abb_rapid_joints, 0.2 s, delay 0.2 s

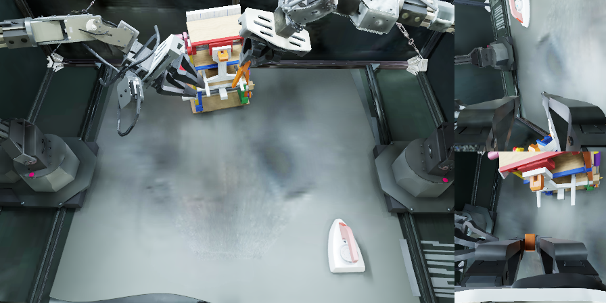R joints -12 -5 -2 -6 60 71, 101 -22 320, 20 56 -81, 22 -83 -52, 11. L joints 19 -22 30 -31 40 134, 60 79 287, -11 -76 -64, 12 63 -77, 26. Camera -428 0 810, 54 2 -84, 2 -100 -1
T_ROB_R: MoveAbsJ [-11.6,-5.5,-1.5,-6.1,60.3,71.2], vmax, fine, tool0;
T_ROB_R: g_MoveTo 11.4;
T_ROB_L: MoveAbsJ [18.9,-22.3,29.7,-31.3,39.7,134.1], vmax, fine, tool0;
T_ROB_L: g_MoveTo 26.1;

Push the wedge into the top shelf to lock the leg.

T_ROB_R: MoveAbsJ [-7.0,16.0,-42.1,-26.8,91.0,65.4], vmax, fine, tool0;
T_ROB_R: g_MoveTo 0.0;
T_ROB_L: MoveAbsJ [43.7,-29.1,42.3,-64.2,50.1,144.0], vmax, fine, tool0;
T_ROB_L: g_MoveTo 27.1;
